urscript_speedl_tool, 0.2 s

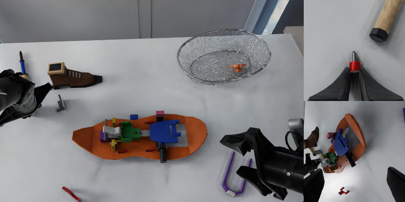R 174 491 193, -54 67 51, 48 74 -46, 83. L -366 630 394, -33 89 31, 67 -1 74, 13. Camera 643, 0 83 56, 100 0 0

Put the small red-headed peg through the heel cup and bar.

speedl(in_tool([0.000, 0.000, 0.000, 0.00, 0.00, 0.00]), a=5) # right
rq_move(41) # right
speedl(in_tool([0.064, 0.008, -0.135, -0.04, 0.03, -0.01]), a=5) # left
rq_move(255) # left
